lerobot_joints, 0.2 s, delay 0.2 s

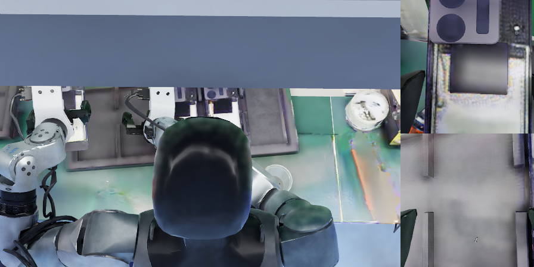R joints -57 13 37 29 74 28 -49, 292 142 51, 50 39 -77, 11 -91 -40, 82. L joints -5 58 37 -27 -100 71 43, 270 286 161, 73 9 -67, 12 -99 1, 77. Camera -97 8 1044, 34 1 -94, 4 -100 0
{"right_j1.pos": -57.3, "right_j2.pos": 13.4, "right_j3.pos": 37.5, "right_j4.pos": 29.3, "right_j5.pos": 74.2, "right_j6.pos": 28.3, "right_j7.pos": -48.7, "right_grip.pos": 100, "left_j1.pos": -5.5, "left_j2.pos": 58.2, "left_j3.pos": 36.7, "left_j4.pos": -26.9, "left_j5.pos": -100.2, "left_j6.pos": 71.2, "left_j7.pos": 43.4, "left_grip.pos": 94}

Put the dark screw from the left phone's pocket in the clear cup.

{"right_j1.pos": -65.0, "right_j2.pos": 20.7, "right_j3.pos": 49.0, "right_j4.pos": 38.4, "right_j5.pos": 79.7, "right_j6.pos": 23.9, "right_j7.pos": -64.1, "right_grip.pos": 100, "left_j1.pos": -5.5, "left_j2.pos": 58.2, "left_j3.pos": 36.7, "left_j4.pos": -26.9, "left_j5.pos": -100.2, "left_j6.pos": 71.2, "left_j7.pos": 43.4, "left_grip.pos": 81}
